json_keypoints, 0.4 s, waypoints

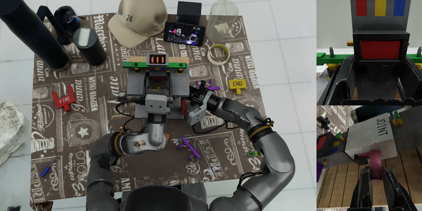R 358 -43 167, 47 86 -19, 37 0 93, 14. L 359 15 282, 99 -1 14, -2 -100 0, 44. Camera 103 1 873, 27 2 -96, 1 -100 -2
{"right": {"points": [301.7, -145.9, 189.6, 352.1, -42.5, 151.3, 364.9, -42.6, 183.2]}, "left": {"points": [239.9, 17.3, 265.7, 358.2, -16.5, 282.4, 359.2, 47.5, 282.3]}}

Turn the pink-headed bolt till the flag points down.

{"right": {"points": [300.8, -145.1, 189.0, 348.6, -41.9, 143.6, 367.6, -42.4, 189.2]}, "left": {"points": [240.5, 17.2, 265.1, 358.8, -27.2, 281.1, 360.0, 58.1, 281.4]}}
